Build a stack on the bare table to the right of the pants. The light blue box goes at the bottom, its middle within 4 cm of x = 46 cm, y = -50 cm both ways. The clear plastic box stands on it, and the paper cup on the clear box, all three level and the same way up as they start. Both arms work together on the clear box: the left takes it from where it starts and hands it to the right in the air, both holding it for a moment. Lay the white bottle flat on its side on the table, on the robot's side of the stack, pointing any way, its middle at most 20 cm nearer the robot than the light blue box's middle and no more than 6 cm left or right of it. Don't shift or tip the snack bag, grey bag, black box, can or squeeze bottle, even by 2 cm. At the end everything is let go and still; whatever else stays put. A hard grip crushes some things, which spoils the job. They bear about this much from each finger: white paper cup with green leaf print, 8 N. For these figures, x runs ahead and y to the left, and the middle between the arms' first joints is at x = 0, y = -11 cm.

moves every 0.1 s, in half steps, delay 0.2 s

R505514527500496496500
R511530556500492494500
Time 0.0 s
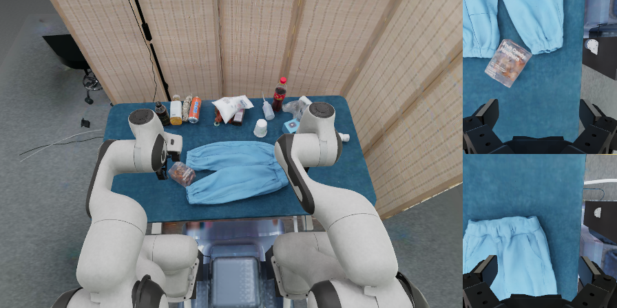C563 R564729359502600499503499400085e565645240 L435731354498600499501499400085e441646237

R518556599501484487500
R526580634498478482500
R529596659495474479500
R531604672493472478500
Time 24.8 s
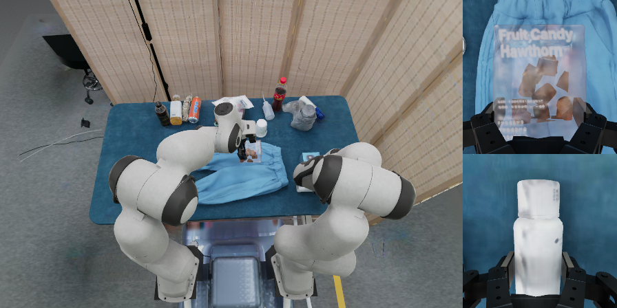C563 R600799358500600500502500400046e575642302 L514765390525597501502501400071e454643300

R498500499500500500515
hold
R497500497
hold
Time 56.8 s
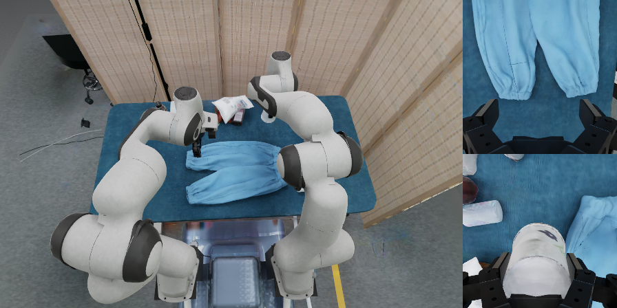C563 R548753437500600499502499400059e559652322 L465735379500600500502500400085e437637268

R627460362
R623460356
R617464356
R614472359
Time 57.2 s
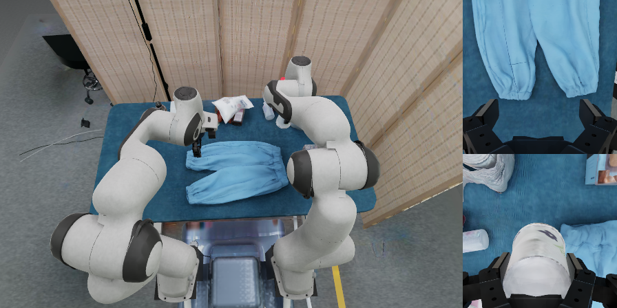C563 R565749426501600499501499400059e563646313 L465735379500600500502500400085e437637268

R610480362
R610488364
R609494366
R588506386
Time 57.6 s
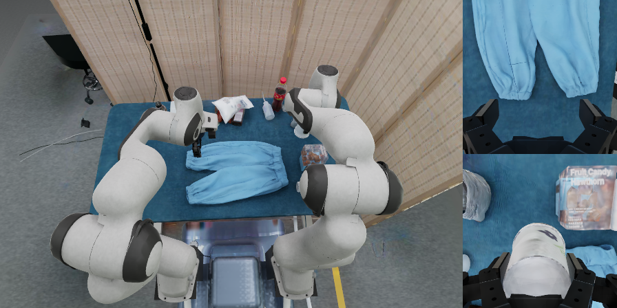C563 R586745407501600498501498400059e568640297 L465735379500600500502500400085e437637268

R567518403
R531536435
R506550457
R491552473
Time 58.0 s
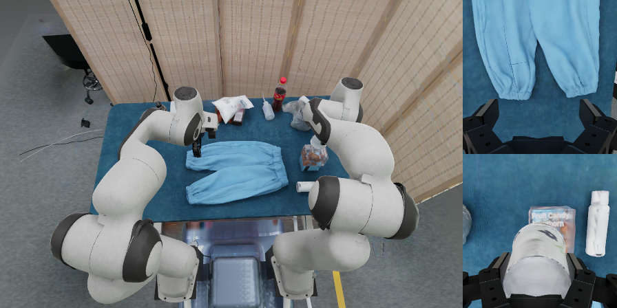C563 R599745395501600499501499400059e570638289 L465735379500600500502500400085e437637268

R487550478
R489542483
R492538488
R493528491
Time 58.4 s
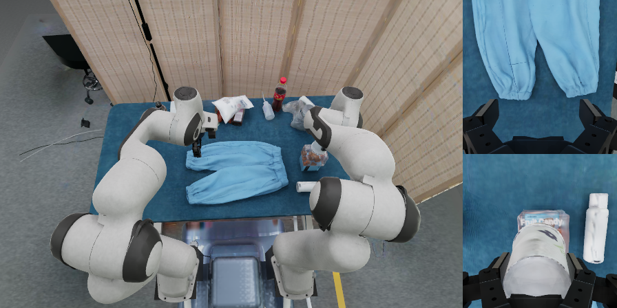C563 R600751392501600500501500400059e570638288 L465735379500600500502500400085e437637268

R493520491
R493514491
R493510491
R493510491
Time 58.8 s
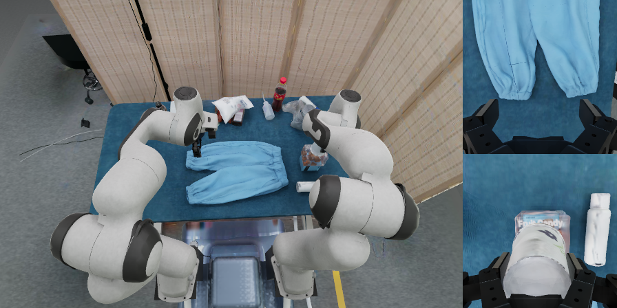C563 R600754392501600500501500400059e571638289 L465735379500600500502500400085e437637268

R493510491
R493510491
R494506493
R495502496
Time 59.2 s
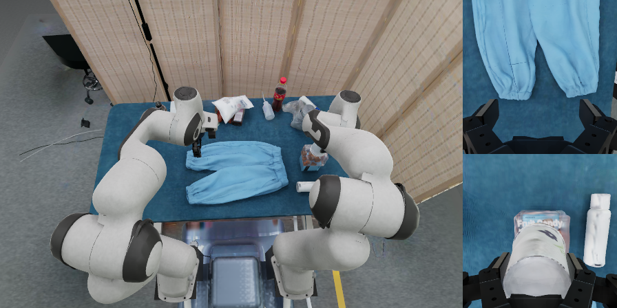C563 R600755392501600499502499400059e571638289 L465735379500600500502500400085e437637268

R494500498
R494498498
R494498498
R494498498
R497498497
R497498497
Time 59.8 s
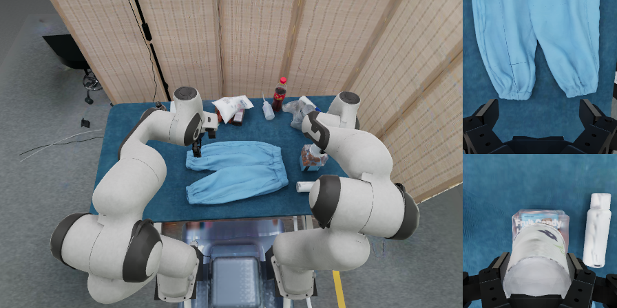C563 R599756391500600500503500400059e571638289 L465735379500600500502500400085e437637268

hold
hold
hold
hold
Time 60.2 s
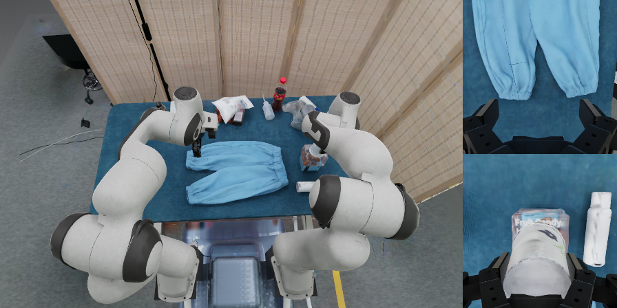C563 R599756391500600500503500400059e571638289 L465735379500600500502500400085e437637268

hold
hold
hold
hold
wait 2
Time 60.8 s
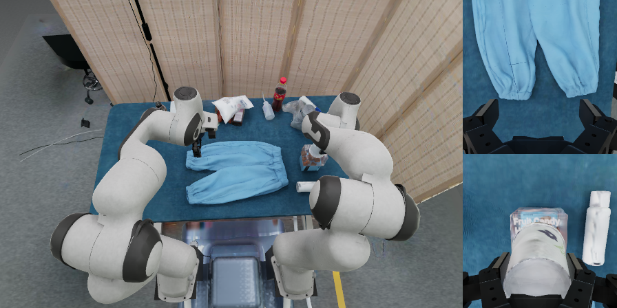C563 R599756391500600500503500400059e571638289 L465735379500600500502500400085e437637268

R501498503500500500521
R501498503500500500521
R501498503500500500519
R501498503500500500507
hold
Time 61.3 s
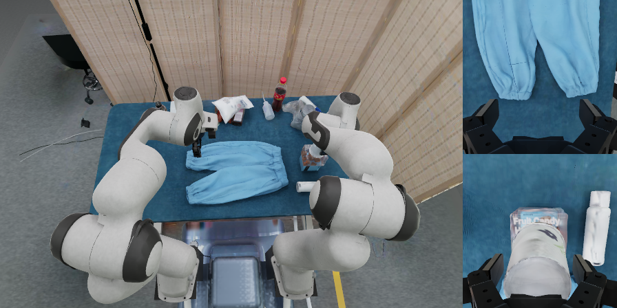C563 R599756391500600500503500400077e571638288 L465735379500600500502500400085e437637268

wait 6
R502476501
R502452501
R501424498
R501404498
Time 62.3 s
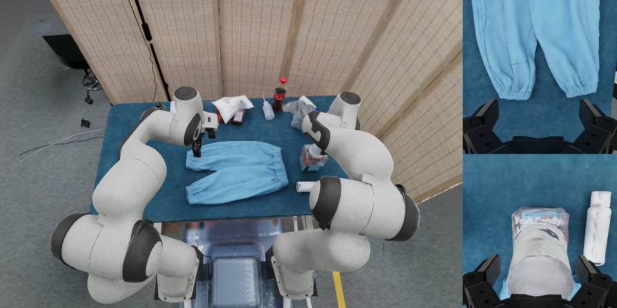C563 R599754391500600500503500400080e570638287 L465735379500600500502500400085e437637268

R500394496
R500394494
R500428494
R502462494
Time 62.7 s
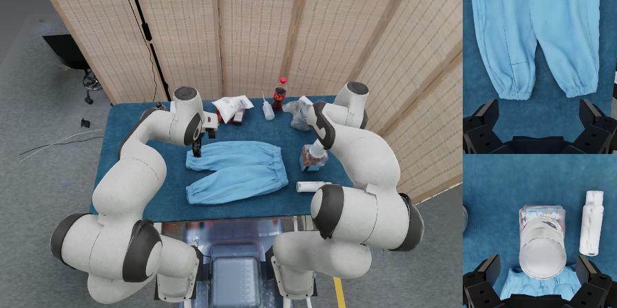C563 R599741392498600501503501400080e570638283 L465735379500600500502500400085e437637268

R501490496496502494500
R501506496496502494500
R503508497496502494500
R506508500496502494500
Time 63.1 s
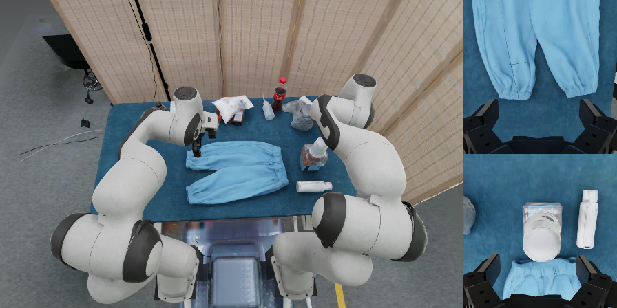C563 R598733391497600501503501400080e570637278 L465735379500600500502500400085e437637268

R508508501
R508506501
R506504502
R505502504
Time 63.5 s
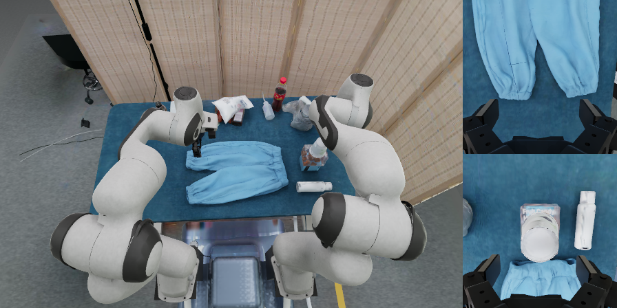C563 R599734391499600500503500400080e570637279 L465735379500600500502500400085e437637268

R503498503
R503496503
R503496503
R503496503
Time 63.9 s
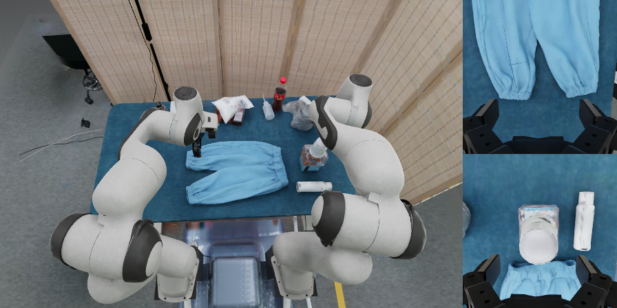C563 R599735391500600499503499400080e570637279 L465735379500600500502500400085e437637268

hold
hold
hold
hold
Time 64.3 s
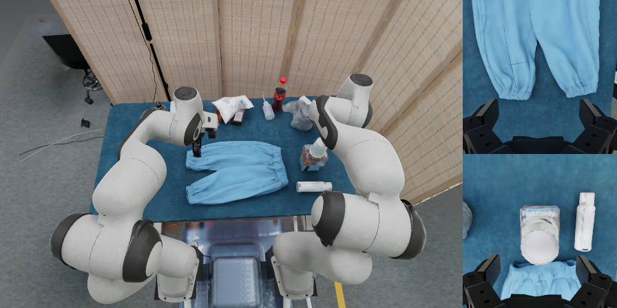C563 R599734391500600500502500400080e570637279 L465735379500600500502500400085e437637268

hold
hold
hold
hold
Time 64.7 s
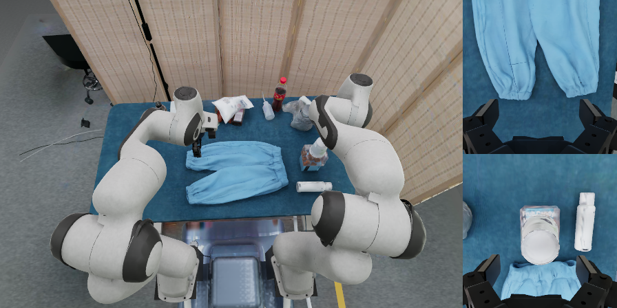C563 R599734391500600499502499400080e570637279 L465735379500600500502500400085e437637268

hold
hold
hold
hold
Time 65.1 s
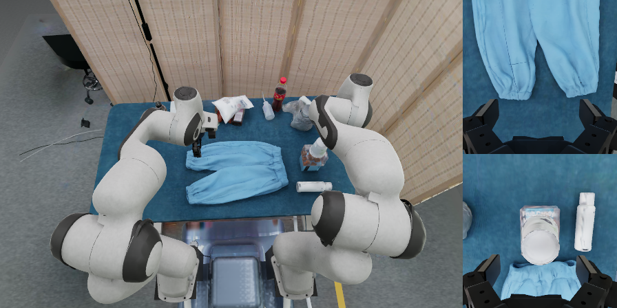C563 R599734391500600499502499400080e570637280 L465735379500600500502500400085e437637268

hold
hold
hold
